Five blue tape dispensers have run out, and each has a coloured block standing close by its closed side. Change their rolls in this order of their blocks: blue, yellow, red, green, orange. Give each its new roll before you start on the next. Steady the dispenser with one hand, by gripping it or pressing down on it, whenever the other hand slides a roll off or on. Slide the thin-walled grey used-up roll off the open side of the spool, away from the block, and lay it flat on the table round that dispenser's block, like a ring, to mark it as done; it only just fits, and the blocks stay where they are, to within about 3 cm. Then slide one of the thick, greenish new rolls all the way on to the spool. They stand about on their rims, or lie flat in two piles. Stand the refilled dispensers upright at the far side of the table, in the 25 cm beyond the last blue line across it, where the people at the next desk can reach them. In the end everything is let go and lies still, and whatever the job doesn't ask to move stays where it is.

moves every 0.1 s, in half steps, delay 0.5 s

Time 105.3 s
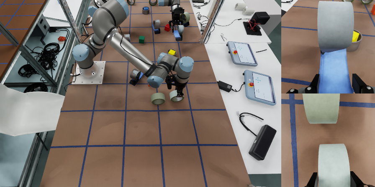C559 R566721385506600500495500600050 L585717547503560420401493491054

R500466502
R502456500
R502454500
R502462500
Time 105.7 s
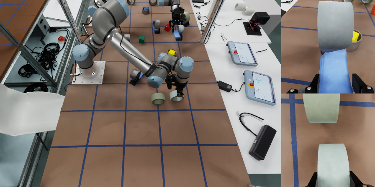C559 R566721385506600500495500600049 L585717547503560420401493491054

R500472500
R500480500
R500486500
R502490498
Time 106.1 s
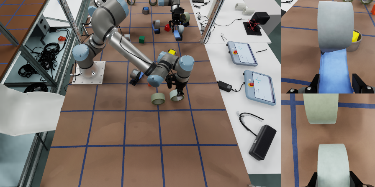C559 R566718385505600501495500600049 L585717547503560420401493491054

R502490498
R502492498
R502494500
hold
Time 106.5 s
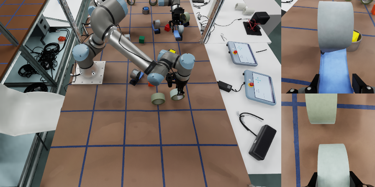C559 R565716385505600501495500600049 L585717547503560420401493491054

hold
hold
hold
hold
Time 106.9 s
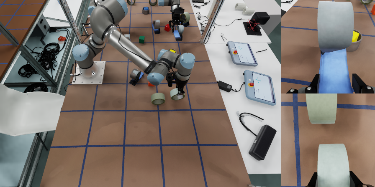C559 R566715385506600500495500600049 L585717547503560420401493491054

R506500518502494500490
R526492571504476498490
R554480651508452498490
R577464748512422494490
R568466720510430494490
R570454792514408492490
R548464725510430494490
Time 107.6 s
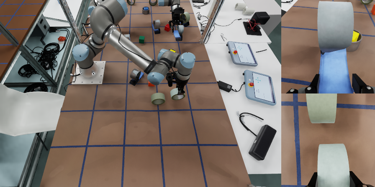C559 R566714386506600501494500600049 L585717547503560420401493491054

R542452803514408492490
R528462735512428494490
R516448816516406492490
R507458746512426494490
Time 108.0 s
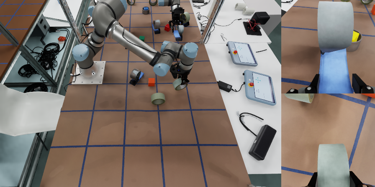C559 R574711408507600506470496595049 L585717547503560420401493491054

R487444820516404490490
R483456747512426492490
R458444807516408490490
R462456733514430492490
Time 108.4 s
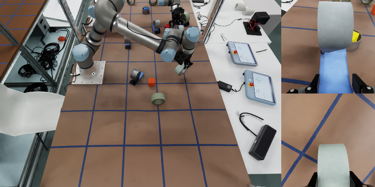C559 R579706440507599513440493580049 L585717547503560420401493491054

R439448776516418490490
R450460707512438492490
R432454730514430492490
R426454722514432492490
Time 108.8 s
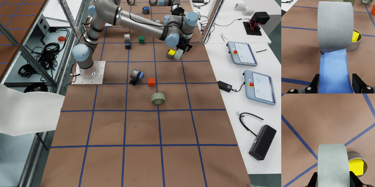C559 R579700474504598521416492553049 L585717547503560420401493491054

R431460692514440494490
R446470638510456496490
R464482585506472498490
R481490545504486498490
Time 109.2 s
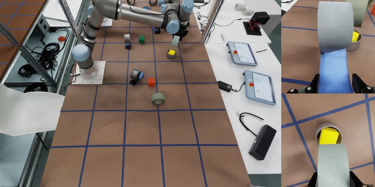C559 R574695504500596527403493524049 L585717547503560420401493491054

R491494522502494498490
R496496510
R498498504
hold
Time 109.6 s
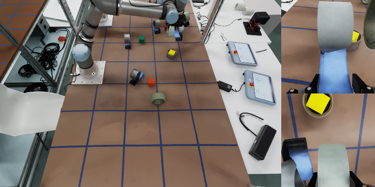C559 R566690527495595532400495500049 L585717547503560420401493491054

hold
hold
hold
hold
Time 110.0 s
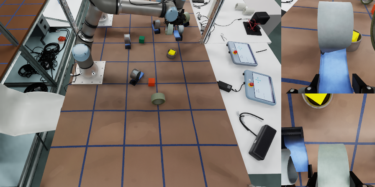C559 R564689531495594533400496495049 L585717547503560420401493491054

R512504498
R524508497502500500490
R534510497
R542516497504500502490
R544516497506500502490
R546516497
R538514499
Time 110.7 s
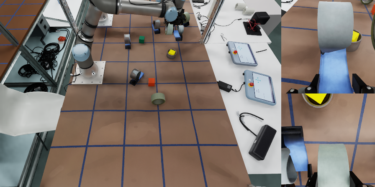C559 R564689531495594533400497495049 L585717547503560420401493491054

R530510499
R530508499
R532506499
R536506501
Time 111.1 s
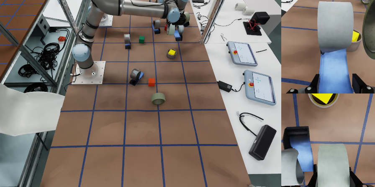C559 R569690531495594534400496495049 L585717547503560420401493491054

R538506501
R540506501
R540506501
R540506501
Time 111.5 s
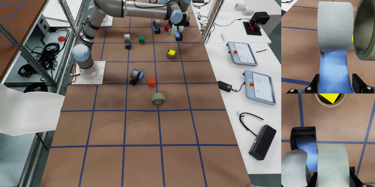C559 R573691531495593535400496495049 L585717547503560420401493491054

R540506501
R540504501
R542504501
R538504501
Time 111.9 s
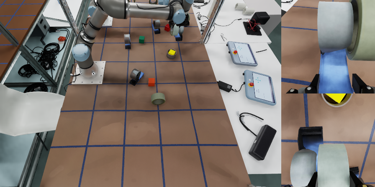C559 R578691531495593536400496495049 L585717547503560420401493491054

R534506501
R526506499
R520506499
R514508500
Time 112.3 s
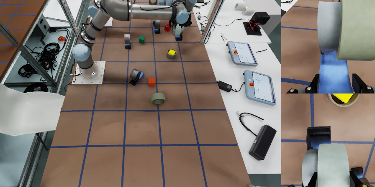C559 R582692531495593536400496495049 L585717547503560420401493491054

R508510500
R506510500500500500540
R502510498500500500540
R502508498500500500540
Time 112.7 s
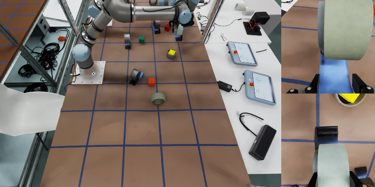C559 R586692531495593536400496495049 L585717547503560420401493491054

R502508498500500500540
R502506498500500500540
R500506498500500500525
R502494496500500500510
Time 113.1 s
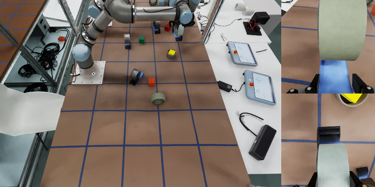C559 R587692532495593536400496495049 L585717547503560420401493491054

R502484494
R502474490
R502466490
R502462488
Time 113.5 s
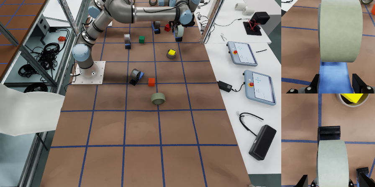C559 R587693531495593536400497495084 L585717547503560420401493491054

R502458488
R502454488
R502454488
R502462490
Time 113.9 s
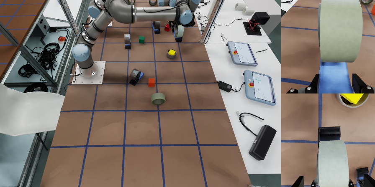C559 R587692531495593536400496495088 L585717547503560420401493491054

R502472494
R502480496
R500486498
R500490500
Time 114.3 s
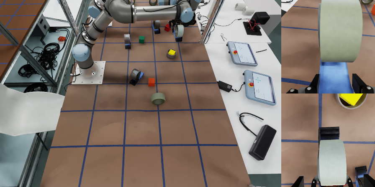C559 R588688529495593536400496495088 L585717547503560420401493491054

R500492500
R500494500
R500494500
hold
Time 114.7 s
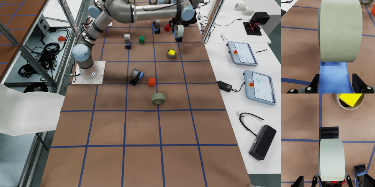C559 R588685528495593536400496495088 L585717547503560420401493491054

hold
hold
hold
hold
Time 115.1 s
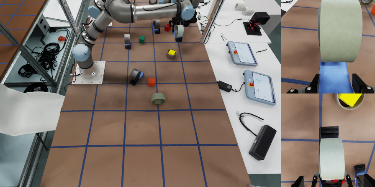C559 R588684528495593536400496495088 L585717547503560420401493491054

R498502502
R496500508500506500500
R490496516502512500500
R485490528504520498500
R475484541506528498500
R465480551508536498500
R454476559510544498500
R440472568514550498500
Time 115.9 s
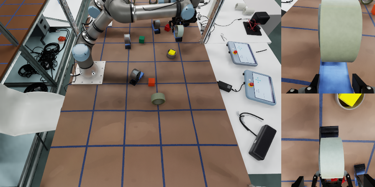C559 R588684528495593536400497496088 L585717547503560420401493491054

R424470574518556498500
R408468577522560499500
R392466579524562501500
R376466577528564503500
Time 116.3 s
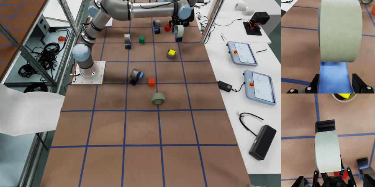C559 R585682532500593538400497506088 L585717547503560420401493491054

R362468576532564505500
R348470572536562505500
R336474566540560507500
R326476561542558509500
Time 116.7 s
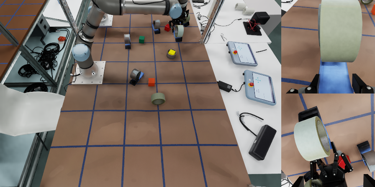C559 R577678541510590543404497528088 L585717547503560420401493491054

R319480553542554511500
R315484545542552513500
R317486537542546515500
R323490531540542515500
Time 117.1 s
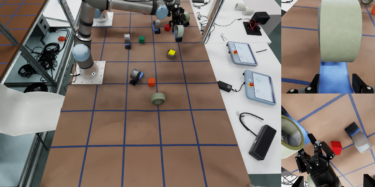C559 R562674550521584550415491552088 L585717547503560420401493491054

R333492523538536515500
R348496518534530513500
R368498512530526513500
R392500509524520509500
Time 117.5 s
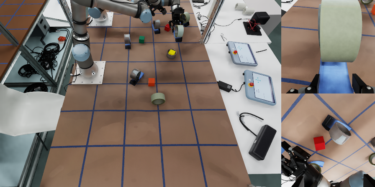C559 R538671557532575558432476569088 L585717547503560420401493491054

R422500506518514508500
R448502503512508506500
R470502503508504504500
R484502502
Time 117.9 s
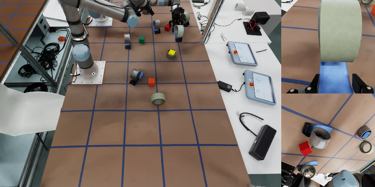C559 R521670559536568564443462573088 L585717547503560420401493491054

R492502502
R496502502
hold
hold
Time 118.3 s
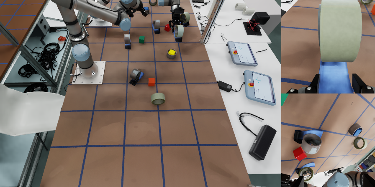C559 R510670560539564567449454573088 L585717547503560420401493491054

hold
hold
L512506512500496500490
L545524539504484498490
